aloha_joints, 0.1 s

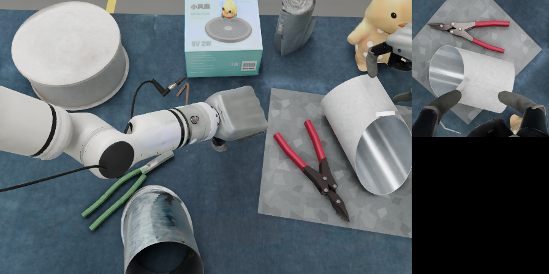R joints 53 -60 -8 -63 -109 48 43, 472 -298 182, -12 17 -98, 82 58 0, 48, tips 10 92 123, 1 133 143, -13 87 93, -29 86 83, -46 85 74. L joints -83 -91 -3 -81 44 28 49, 399 -39 90, -4 9 -100, 48 -87 -10, 24, tips -14 100 117, 1 126 143, 11 88 85, 26 89 73, 44 91 67. Camera 100 2 751, 42 1 -91, 3 -100 0
[-1.457, -1.594, -0.058, -1.421, 0.762, 0.497, 0.848, 0.24, -0.014, 0.100, 0.117, 0.001, 0.126, 0.143, 0.011, 0.088, 0.085, 0.026, 0.089, 0.073, 0.044, 0.091, 0.067, 0.926, -1.054, -0.135, -1.106, -1.894, 0.834, 0.748, 0.48, 0.010, 0.092, 0.123, 0.001, 0.133, 0.143, -0.013, 0.087, 0.093, -0.029, 0.086, 0.083, -0.046, 0.085, 0.074]

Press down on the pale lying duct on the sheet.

[-1.458, -1.578, -0.036, -1.434, 0.775, 0.511, 0.825, 0.32, -0.014, 0.100, 0.116, 0.001, 0.125, 0.142, 0.011, 0.088, 0.085, 0.026, 0.089, 0.073, 0.044, 0.091, 0.067, 0.920, -1.024, -0.130, -1.147, -1.882, 0.827, 0.724, 0.56, 0.010, 0.092, 0.123, 0.001, 0.133, 0.143, -0.013, 0.087, 0.093, -0.029, 0.086, 0.083, -0.046, 0.085, 0.074]
